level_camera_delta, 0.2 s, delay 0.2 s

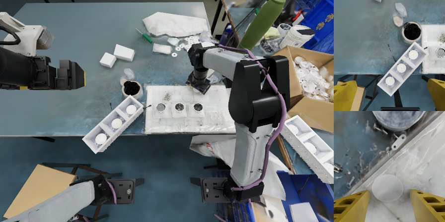R 158 543 399, 12 98 14, 78 -1 -63, 54. L -276 254 213, -2 89 46, 100 1 3, 94. Camera 556, 0 90 44, 100 0 0

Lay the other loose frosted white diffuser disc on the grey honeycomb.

R501504506500501500499 L500500500500500500501
